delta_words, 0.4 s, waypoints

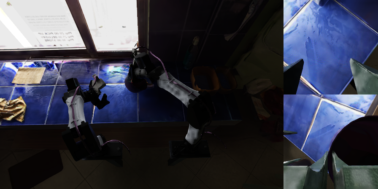R -85 762 522, -64 61 47, 77 46 44, 6. L -233 828 442, 63 58 52, 65 -1 -76, 85. Camera 983, -1 88 48, 100 1 0

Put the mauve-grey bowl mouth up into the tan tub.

R right 14 away 41 tipaway 10 ccw 10 tipright 16 close 6 L left 2 down 1 away 1 tipaway 0 close 1
